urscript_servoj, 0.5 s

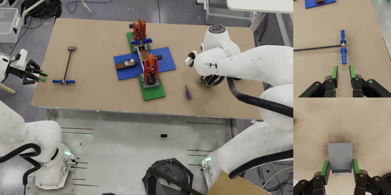R joints 34 -10 -22 -147 -13 129 -32, 392 -345 35, -11 -14 -98, 85 -53 -2, 44. L joints 13 -2 25 -142 -39 103 147, 355 487 58, 2 -76 -65, -100 -3 0, 23. Camera -224 -27 1051, 44 0 -90, 4 -100 2
servoj([0.6019, -0.1809, -0.3881, -2.5696, -0.2186, 2.2548, -0.5667]) # right
rq_move(119) # right
servoj([0.2238, -0.0414, 0.4288, -2.4854, -0.6801, 1.7987, 2.5715]) # left
rq_move(184) # left

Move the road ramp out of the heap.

servoj([0.6015, -0.1444, -0.3818, -2.5784, -0.2489, 2.2995, -0.5596]) # right
rq_move(244) # right
rq_move(185) # left
